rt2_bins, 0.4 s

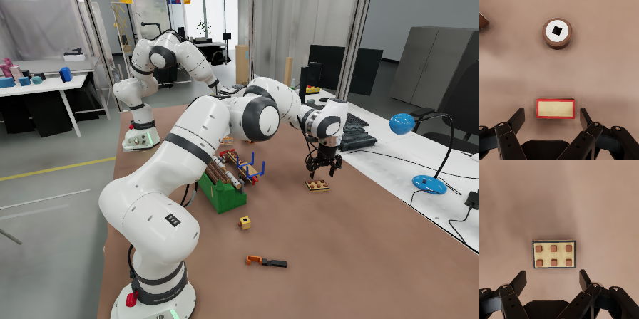R 709 -257 77, 0 -1 -100, 97 -24 0, 87. L 589 293 24, 23 7 -97, 19 -98 -2, 87. Camera 53 -936 716, 30 79 -53, 93 -36 0

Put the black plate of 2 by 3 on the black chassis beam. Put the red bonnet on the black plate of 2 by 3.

0 128 128 128 128 128 128 0 128 128 128 128 128 128 0
